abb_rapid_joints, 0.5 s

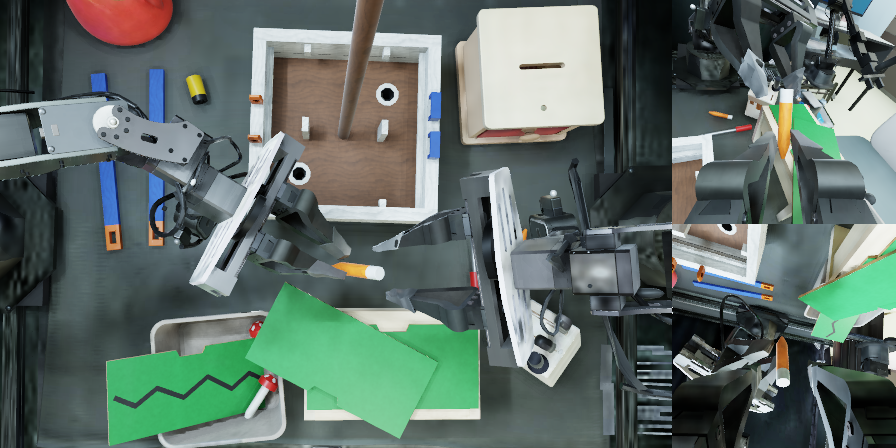R joints 3 -23 32 -1 28 170, -29 -58 271, -6 79 -62, -97 -20 -16, 38. L joints 15 -3 28 -86 41 -95, -24 -11 247, -48 -79 -37, -87 38 32, 11. Camera -2 3 701, 3 -3 -100, 0 -100 3
T_ROB_R: MoveAbsJ [3.3,-23.4,31.9,-1.1,27.9,169.6], vmax, fine, tool0;
T_ROB_R: g_MoveTo 37.6;
T_ROB_L: MoveAbsJ [14.6,-2.8,28.3,-85.6,40.9,-95.4], vmax, fine, tool0;
T_ROB_L: g_MoveTo 11.0;

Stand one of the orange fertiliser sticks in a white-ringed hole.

T_ROB_R: MoveAbsJ [3.1,-20.7,30.4,-1.6,25.2,169.6], vmax, fine, tool0;
T_ROB_R: g_MoveTo 38.3;
T_ROB_L: g_MoveTo 0.0;
